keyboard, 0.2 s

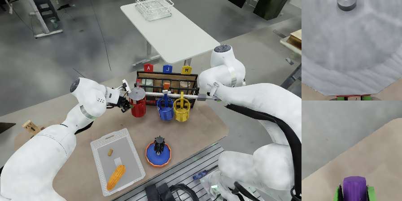R 389 761 586, 27 96 -2, -8 0 -100, 24. L -114 773 541, 57 78 26, 42 0 -91, 17. Camera 943, 0 80 60, 100 0 0

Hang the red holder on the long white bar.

R> a5 x24 L> d1 f3 s1 x17
